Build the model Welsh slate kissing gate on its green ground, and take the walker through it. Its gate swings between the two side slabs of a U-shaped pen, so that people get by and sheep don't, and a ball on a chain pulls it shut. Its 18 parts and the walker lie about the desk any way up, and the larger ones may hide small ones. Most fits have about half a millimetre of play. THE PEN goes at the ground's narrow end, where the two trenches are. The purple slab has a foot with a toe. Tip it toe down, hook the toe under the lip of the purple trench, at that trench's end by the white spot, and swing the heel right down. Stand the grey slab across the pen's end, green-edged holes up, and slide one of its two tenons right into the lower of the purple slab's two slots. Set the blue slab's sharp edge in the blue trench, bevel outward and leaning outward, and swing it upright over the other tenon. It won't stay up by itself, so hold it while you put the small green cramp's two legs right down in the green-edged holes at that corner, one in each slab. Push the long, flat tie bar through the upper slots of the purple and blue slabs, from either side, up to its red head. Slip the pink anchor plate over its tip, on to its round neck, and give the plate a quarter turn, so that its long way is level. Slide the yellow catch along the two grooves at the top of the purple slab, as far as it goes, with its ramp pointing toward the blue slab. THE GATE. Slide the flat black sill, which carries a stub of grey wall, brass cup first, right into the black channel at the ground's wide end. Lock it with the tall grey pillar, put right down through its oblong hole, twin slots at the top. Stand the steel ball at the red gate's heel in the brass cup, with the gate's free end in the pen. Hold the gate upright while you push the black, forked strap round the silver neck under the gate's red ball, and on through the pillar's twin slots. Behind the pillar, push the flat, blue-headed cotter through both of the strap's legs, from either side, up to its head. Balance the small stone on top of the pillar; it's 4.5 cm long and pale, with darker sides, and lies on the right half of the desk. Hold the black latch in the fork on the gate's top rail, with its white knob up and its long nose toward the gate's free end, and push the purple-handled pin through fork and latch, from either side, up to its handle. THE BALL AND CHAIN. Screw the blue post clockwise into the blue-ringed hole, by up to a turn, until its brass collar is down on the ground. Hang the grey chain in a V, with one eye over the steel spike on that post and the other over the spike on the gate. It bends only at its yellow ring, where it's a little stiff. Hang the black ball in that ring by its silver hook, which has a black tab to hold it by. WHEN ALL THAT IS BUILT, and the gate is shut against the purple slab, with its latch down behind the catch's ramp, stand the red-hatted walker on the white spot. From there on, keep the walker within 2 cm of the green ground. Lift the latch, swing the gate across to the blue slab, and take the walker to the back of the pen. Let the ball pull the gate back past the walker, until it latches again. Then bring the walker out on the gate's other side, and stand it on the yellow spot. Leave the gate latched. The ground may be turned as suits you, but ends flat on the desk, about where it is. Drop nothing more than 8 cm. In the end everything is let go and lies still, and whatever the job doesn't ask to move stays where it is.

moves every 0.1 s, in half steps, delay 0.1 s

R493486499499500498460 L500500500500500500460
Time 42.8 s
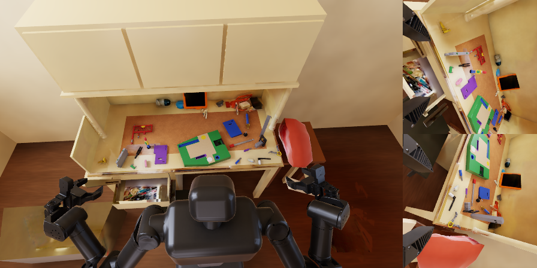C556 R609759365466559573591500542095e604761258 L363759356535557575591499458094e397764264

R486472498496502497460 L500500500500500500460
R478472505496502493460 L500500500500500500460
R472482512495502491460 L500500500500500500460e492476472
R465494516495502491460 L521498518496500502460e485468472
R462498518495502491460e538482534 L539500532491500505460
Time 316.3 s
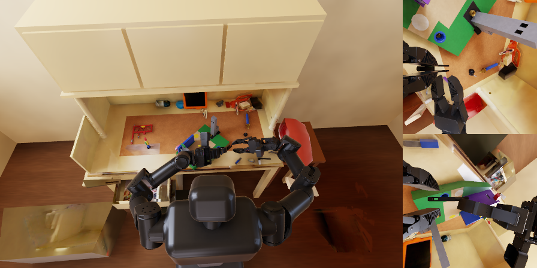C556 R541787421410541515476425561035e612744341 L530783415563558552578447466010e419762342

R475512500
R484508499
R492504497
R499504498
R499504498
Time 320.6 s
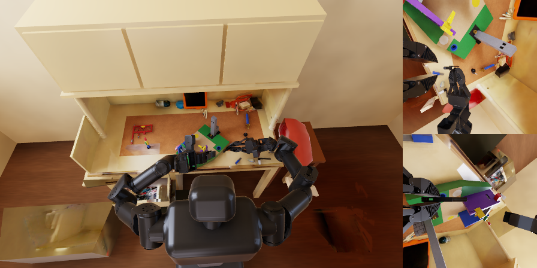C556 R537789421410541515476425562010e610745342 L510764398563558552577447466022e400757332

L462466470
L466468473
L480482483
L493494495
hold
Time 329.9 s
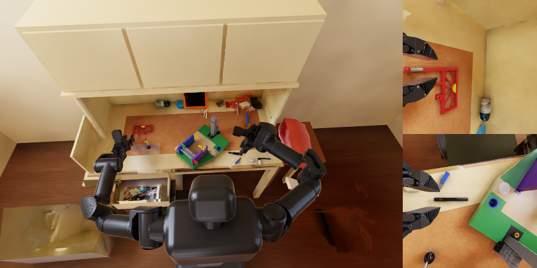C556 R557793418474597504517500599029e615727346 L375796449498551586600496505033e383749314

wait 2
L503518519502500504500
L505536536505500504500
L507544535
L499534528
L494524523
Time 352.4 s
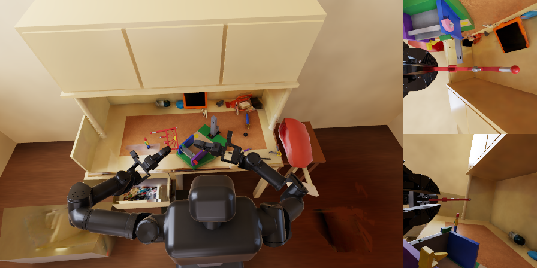C556 R484759412406500534506598517019e604761335 L450762406577485562495402483007e373716309

hold
hold
hold
R528504492495504498500 L504494503503504510494
R552506484489508497500 L506488503506508520494
R577542478484514495500 L521484518516518539494
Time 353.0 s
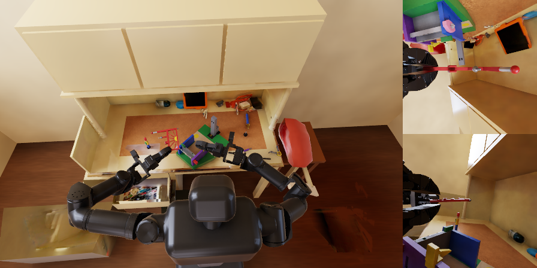C556 R488759410406501535507599514019e608758332 L451763406579489560499401483007e373715310

R584570474479518495500 L535490532523526558494
R576592476477518494500 L544490540524530564494
R562590481479516495500 L545494542523528562494
R537576490485512497500e518486479 L545500539523528560494
R516562496490508498500e506494495 L544504538522528559494
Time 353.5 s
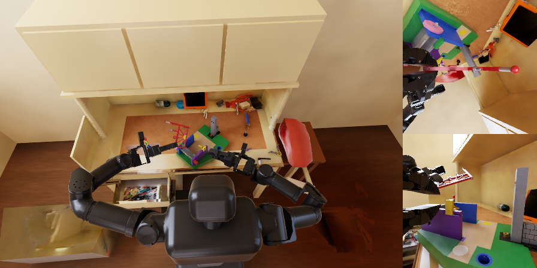C556 R506777406413512547511599497019e619754319 L460764413588524541540417462007e378705321

R504532498 L548508540523530560494
R503512501 L553510545524532564494
L555512546524532568494
L555514548524532568494
L550514544523528560494
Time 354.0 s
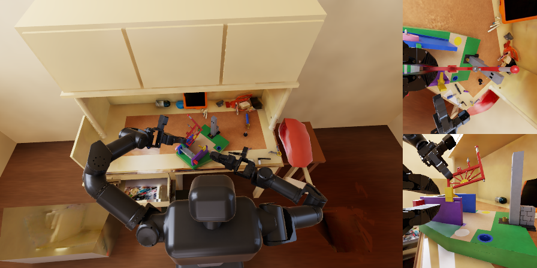C556 R507783406414514549512599493019e620753319 L473769423571565527563458434007e395688340

L544516540521524552494
L539526536516522548494
L543532539517522545494
L530538527509512527494
L516540514502502508494
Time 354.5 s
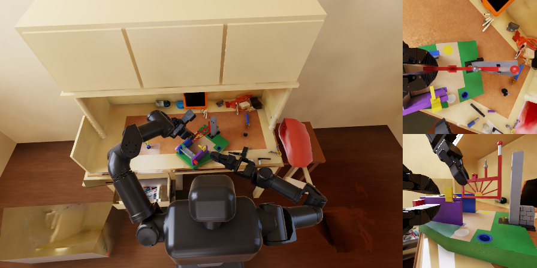C556 R507783406414514549512599493019e620753319 L484775432543586527557497418007e419679353

L504540512e500534518
L507538510e499536516
L507522505
L502508504
L500496504
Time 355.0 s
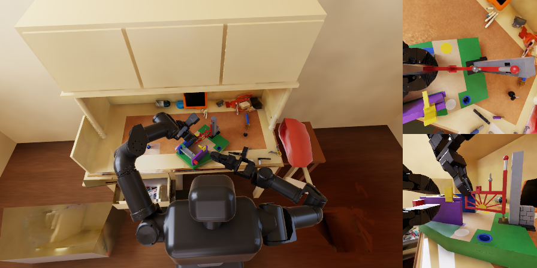C556 R507783406414514549512599493019e620753319 L485783434541587527557498418007e422685357

L500496504
L500496504
L501498502
L501498502
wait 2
L502504499
L502508499502500504494
L502506499
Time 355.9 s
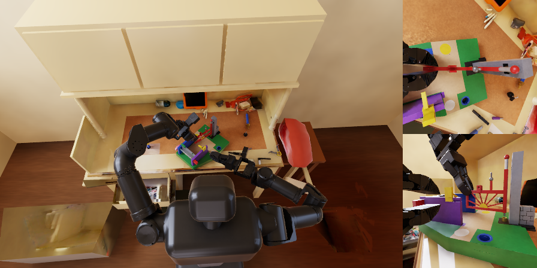C556 R507783406414514549512599493019e620753319 L486783434541587528557499418007e422685357

L503504496
hold
hold
L498504496
L498504496
L499504498
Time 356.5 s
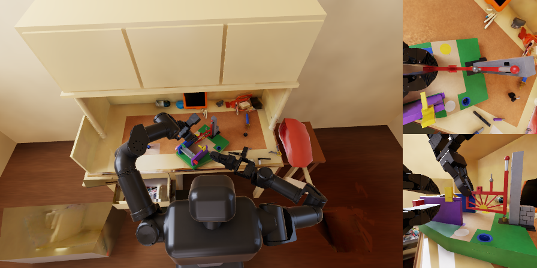C556 R507783406414514549512599493019e620753319 L486784434540587528557500418007e422685357

hold
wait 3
L498504501
L498506501
L498508501
L498510501
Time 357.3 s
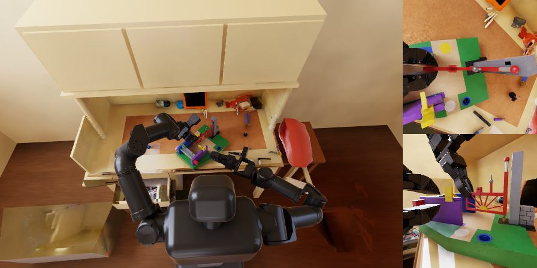C556 R507783406414514549512599493019e620753319 L486785434540587528557500418007e422685357

L497508499
L497504499
hold
hold
R513494502487508493517
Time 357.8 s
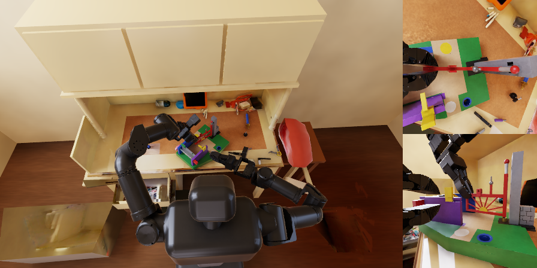C556 R507783406414514549512599493019e620753318 L486786434540587528557500418007e422686358

R528486506477516487517
R531484504473520487513
R527494504470522486505
R529500508465524485500
R531498511461526482500e499488521
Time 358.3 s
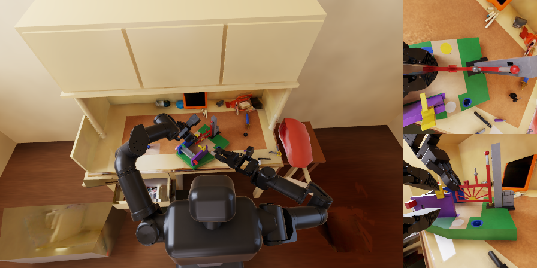C556 R515782408426536557520592467035e623749318 L486786434540587528557500418007e422686358

R531496516463528481500e490496532
R527498513463528481500
R524502512462526484500
R524502515462526484500
R527504517461528482500
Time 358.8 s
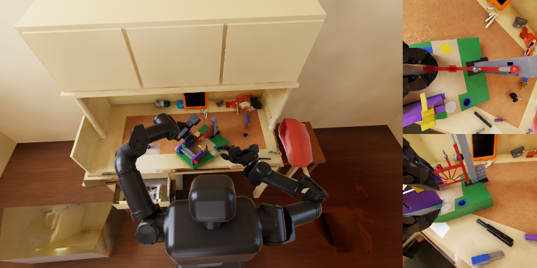C556 R524784412451568554521570431035e618749327 L486786434540587528557500418007e422686358

R527506517461530482500
R529508521461530482500
R529510521459530481500
R530512523460530480500
R529512521465528480500
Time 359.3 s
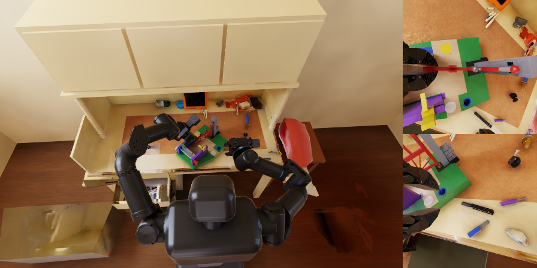C556 R532787416474590536509539409035e606748345 L486786434540587528557500418007e422686358

R533520521462528479500e453428570
R536524522458532479500e446422569
R536522526467528479500
R528530519473522483500
R517524507484512490500
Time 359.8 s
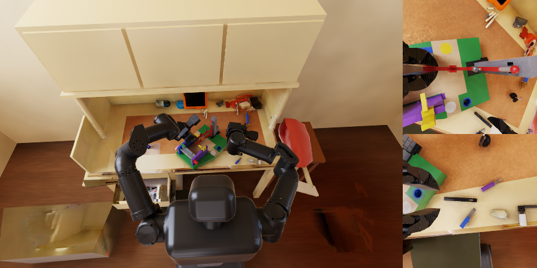C556 R539792420495600507488506401035e593734361 L486786434540587528557500418007e422686358

R507508505496504497500
hold
hold
R501502497
R501502497
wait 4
R500526500498500501500
R502552499496500502500
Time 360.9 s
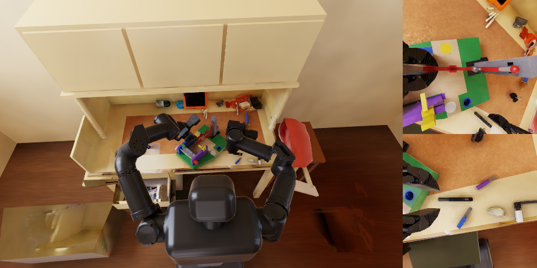C556 R541795421499600500483500401035e589733363 L486786434540587528557500418007e422686358

R501558497
R499546498
R497536499
R499536498
R497520499
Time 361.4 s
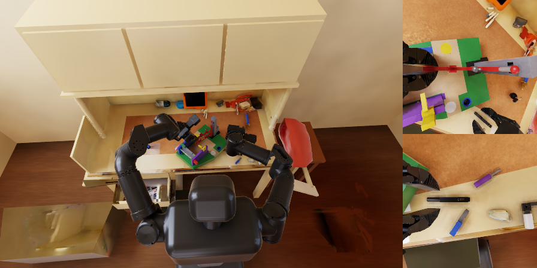C556 R542807421499600499483499401035e588739361 L486786434540587528557500418007e422686358

R497508499
hold
hold
hold
R498498501501500502465
R498498501501500502465
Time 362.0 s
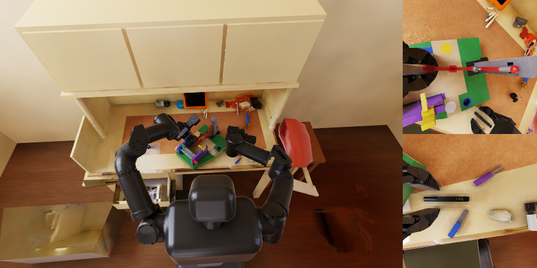C556 R541809421498600499483498401031e587740361 L486786434540587528557500418007e422686358

R500500500498500501474
R502500499500500500492
R502500499500500500492
R500500500500500500492
hold
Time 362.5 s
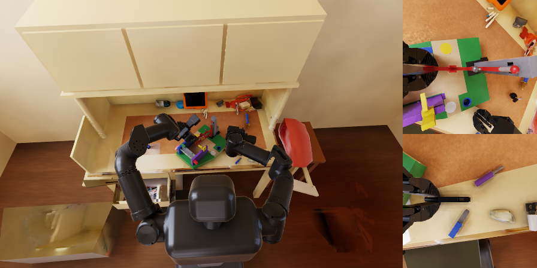C556 R541809421498600499483498401010e588740361 L486786434540587528557500418007e422686358

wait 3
R500484500
R500466500
R501454502
R501452502
R501456502
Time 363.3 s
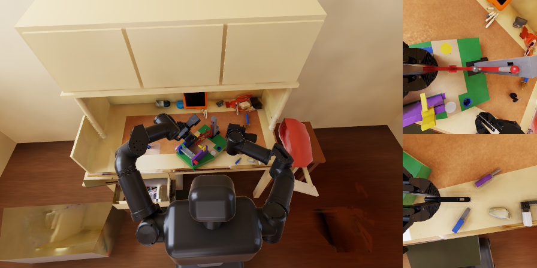C556 R541803421498600498483497401010e588737362 L486786434540587528557500418007e422686358

R499458503
R501476502e505474506
R501490502e504484503
R503496501
hold
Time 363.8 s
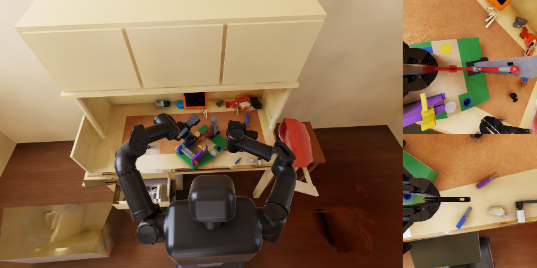C556 R541796421498600498483498401010e590732363 L486786434540587528557500418007e422686358

hold
hold
R483474507516492505491
R465450511531484511491
R439438514550474517491
R426438514561470522491
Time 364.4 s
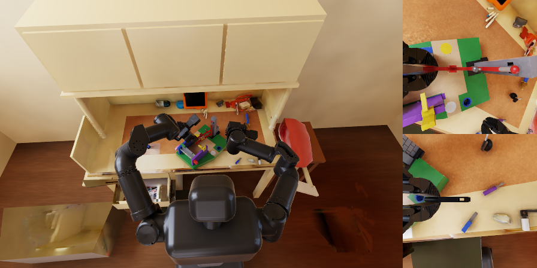C556 R537790424493599514491514401010e593734361 L486786434540587528557500418007e422686358

R420442506562466524491
R422446507561466522491
R431456507555472519491
R443466503547476516491
R451472505540478515491
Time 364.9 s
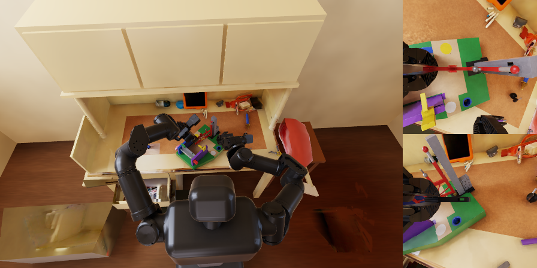C556 R519775428467575558508563423010e602744350 L486786434540587528557500418007e422686358

R455476505537480515491
R459476508537482515491
R460478505536482513491
R463480508535482511491
R464482510535484511491
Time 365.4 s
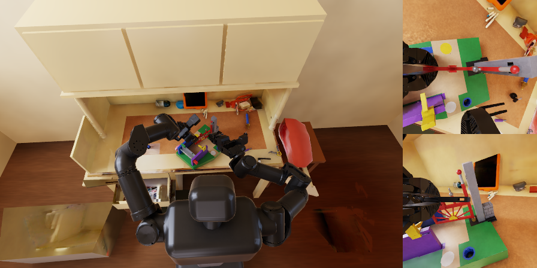C556 R507767430447545572510587452010e607750342 L486786434540587528557500418007e422686358

R467486510532484510491
R465490507531484511491
R465488511535482511491
R460490514540480511491
R468500517533484512491
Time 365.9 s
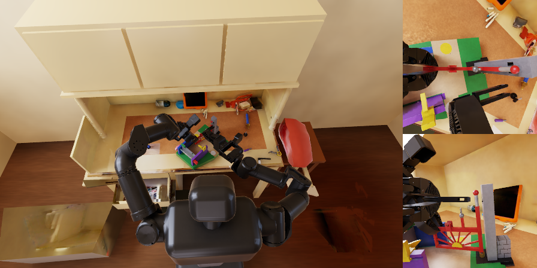C556 R497761432432514572505599485010e608753339 L486786434540587528557500418007e422686358

R480514517525488509491
R498526517513494504491
R508536516
R507520510
R501508502
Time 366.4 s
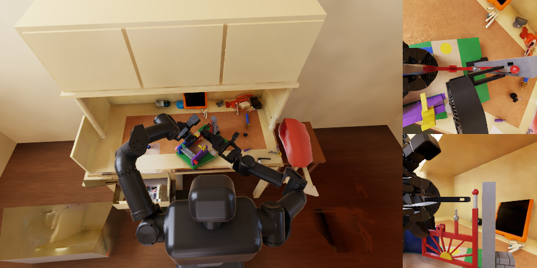C556 R495765436427500568500600501010e605755340 L486786434540587528557500418007e422686358

hold
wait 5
R504500503
R507500505
R507500505
R507500505
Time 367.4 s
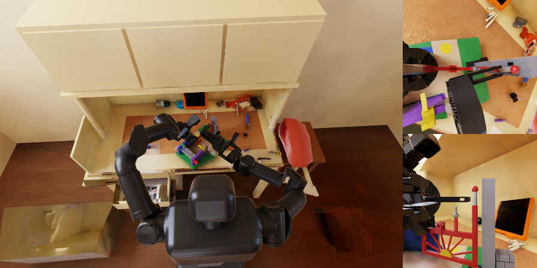C556 R495766436426500567500600500010e605755340 L486786434540587528557500418007e422686358

R505498504
R505498504
R504496503
R504496503
R502496504
hold
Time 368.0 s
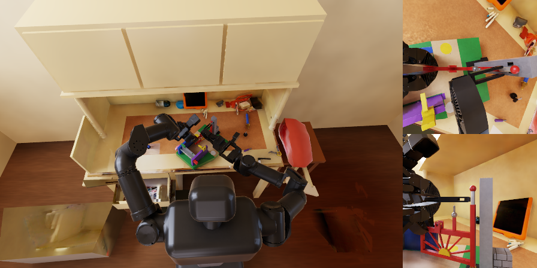C556 R495766437426500568500600500010e605755340 L486786434540587528557500418007e422686358

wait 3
R502500504
R505500504
R505500506
R507500505
R508500507
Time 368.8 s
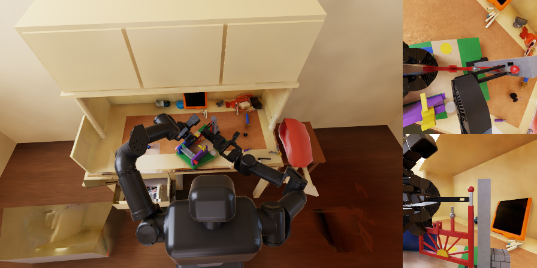C556 R496766438426500568500600500010e605755340 L486786434540587528557500418007e422686358

R508500507
R505500506
R504500503
hold
hold
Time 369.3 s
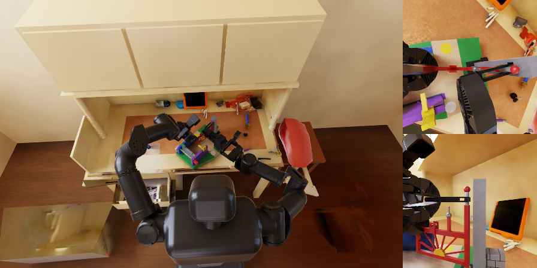C556 R497766439426500568500600500010e605754340 L486786434540587528557500418007e422686358

hold
R502498504
R505498506
R505498506
R502500504
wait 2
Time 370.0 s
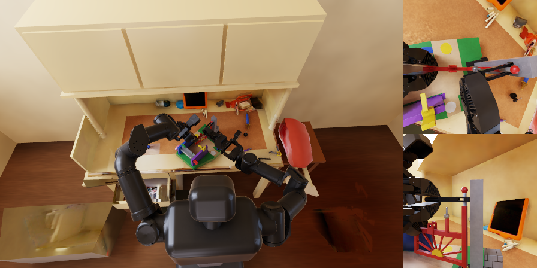C556 R498765440426500568500600500010e606754340 L486786434540587528557500418007e422686358

hold
R501500502
R503500505
R504500507
R505500506
R505498506
R506498508
R505498506
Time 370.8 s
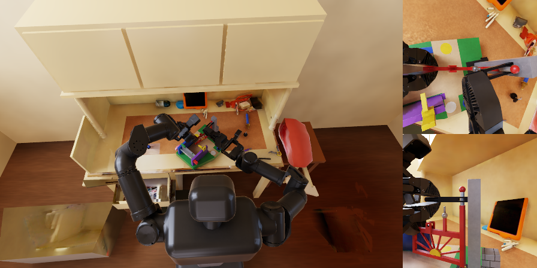C556 R499766441426500567500600500010e606753341 L486786434540587528557500418007e422686358

R505498504
R504498503
R504498503
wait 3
R506500508
R514500513
R518500518
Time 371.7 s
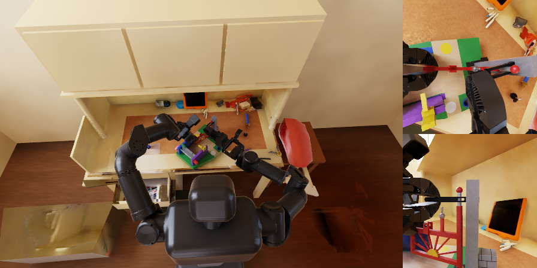C556 R500765442426500568500600500010e606753341 L486786434540587528557500418007e422686358

R516500518
R516500518
R516500518
R511500512
R505500504
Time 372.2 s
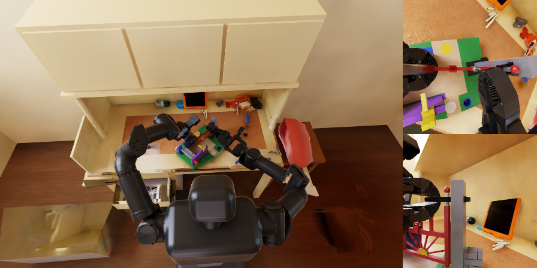C556 R504765446426500568500600500010e606752342 L486786434540587528557500418007e422686358

hold
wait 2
R501500502 L503498501
R502500504 L503496501496500502494
R505500506 L504494503496500505494
R505500506 L504494503
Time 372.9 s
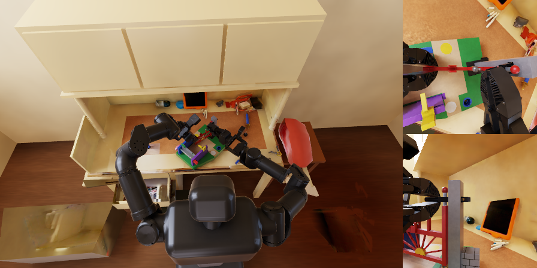C556 R504765447426500568500600500010e606751342 L486786434540588527557500418007e423686358

R505500506 L502494504497500504494
R505500506 L504494503
R505500504 L503496501e501506502
Le496508502
hold
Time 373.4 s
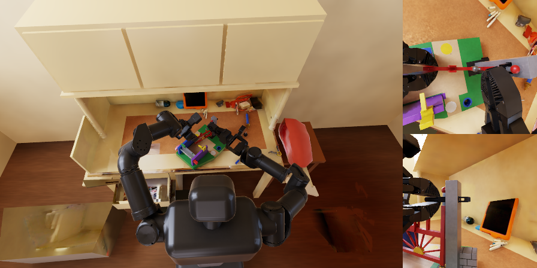C556 R505765448426499567500600500010e606751343 L486785434537589526557500418007e426685358

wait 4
R502500504
R503500505
R502500504
hold
hold
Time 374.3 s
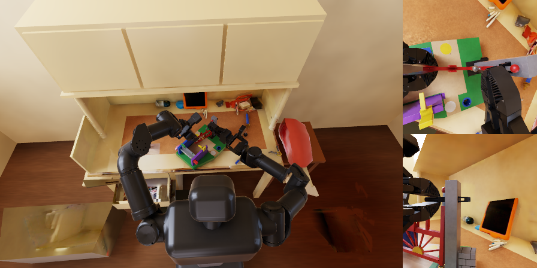C556 R506765448426500567500600500010e606751343 L486784435537589526557500418007e425686358

hold
R501500502500498500514
R501500502500498500508
R500500500500500500506
R497502495
R498502496
R498502496
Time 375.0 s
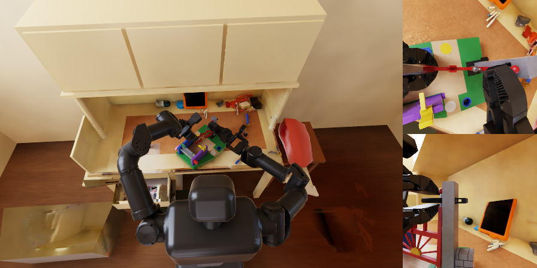C556 R506765449426499568500600501017e606751343 L486784434537589526557500418007e425686358

R498502496
hold
R511502487
R524500476
R532500470
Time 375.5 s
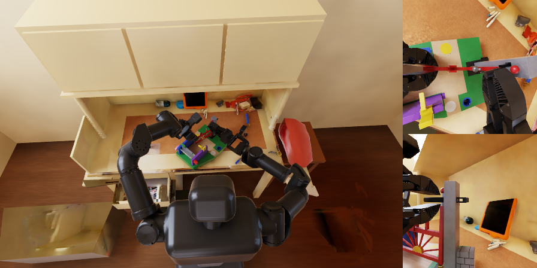C556 R508765448426500567500600500017e608750342 L486784434537589526557500418007e425686358

R533498467
R530500471
R527500474
R512498485
R503500494
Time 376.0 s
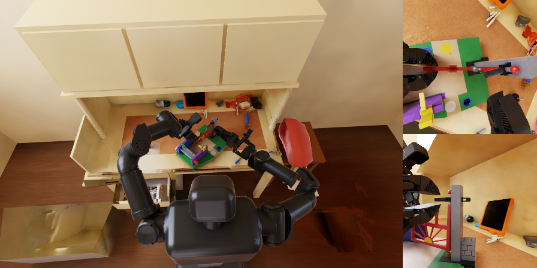C556 R515766441426500567500600500017e615747336 L486784434537589526557500418007e425686358

hold
hold
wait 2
R506494490496502493521
R513492482495504487521
R516492478494504485517
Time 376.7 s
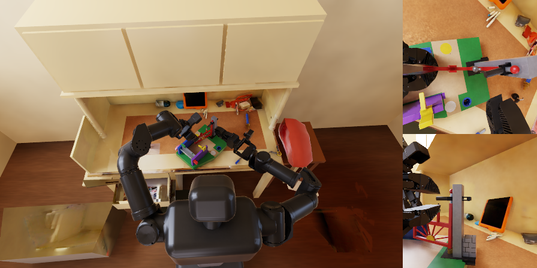C556 R516765439427503568503600499026e616746334 L486784434537589526557500418007e425686358

R512498480493504483507
R512502480493506483500
R510500481493506483500
R513506473491506478500
R517508468488508472500
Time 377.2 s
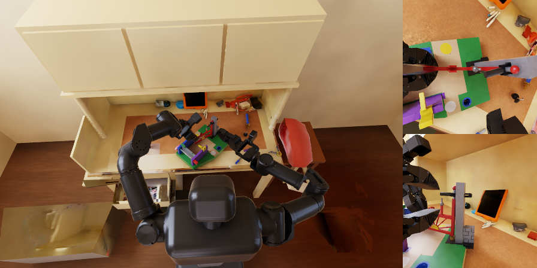C556 R520766435432517571517598492038e621742331 L486784434537589526557500418007e425686358

R520512465485510467500
R518514461486510464500
R520514460486510464500
R519516459484512465500
R520518460483512464500
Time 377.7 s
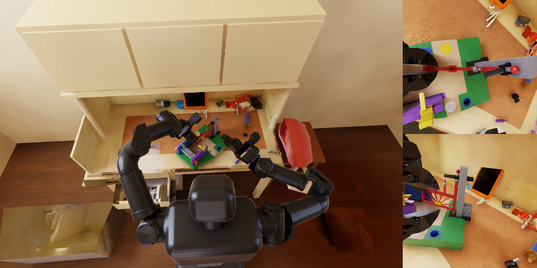C556 R526771427448546573544587476038e624737329 L486784434537589526557500418007e425686358

R517520459482510462500
R520520460484512461500
R518520461485512463500
R516526458482512462500
R522526459481512460500
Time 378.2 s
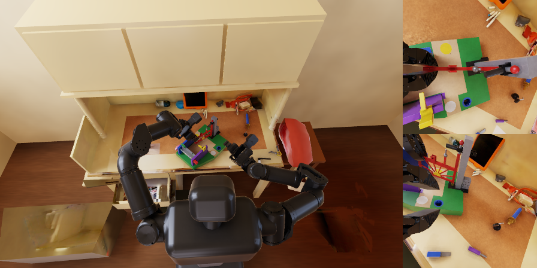C556 R534778416482572567568559455038e619737337 L486784434537589526557500418007e425686358

R524532456480514457500
R529536456479516450500e442402600
R528542454479514450500e409318633
R551542455478518437500e363274639
R571546463480520436500e356320609
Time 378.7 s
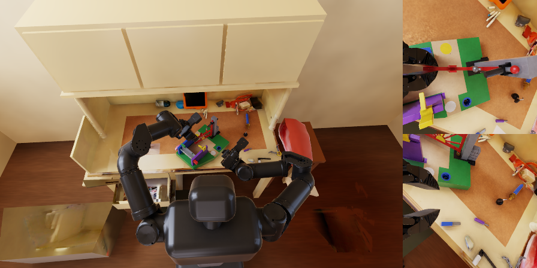C556 R535787404512585552576526441038e606728353 L486784434537589526557500418007e425686358

R585542481487520437500e367372574
R558514503498510462500
R518504504502502490500
R504498503
hold
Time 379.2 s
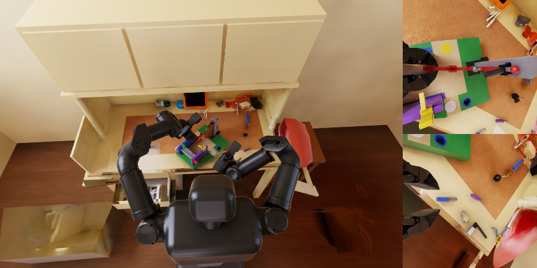C556 R545794399541581543574498433038e587708367 L486784434537589526557500418007e425686358

hold
hold
R509522509501500497500
R516546518503500496500
R519552515
R517544511e481504507
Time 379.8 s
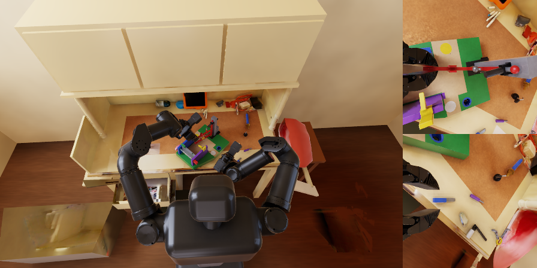C556 R547797402542580544574499433038e586710367 L486784434537589526557500418007e425686358

R513536511e479494507
R512526514
R508516507
R504508500
hold
